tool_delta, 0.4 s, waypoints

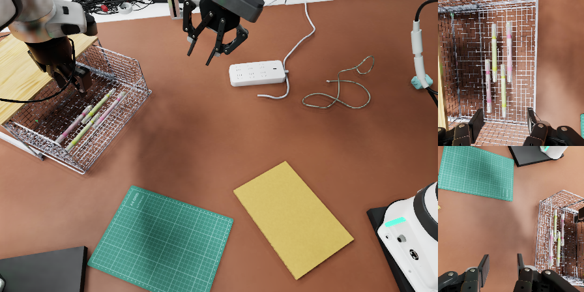R -51 404 482, -46 86 -22, -87 -40 27, 40. L -371 497 481, -15 99 6, 89 16 -43, 59. Camera 716, -2 85 53, 100 3 0

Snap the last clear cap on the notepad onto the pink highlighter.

R500500500500500500499 L501499498500501500501
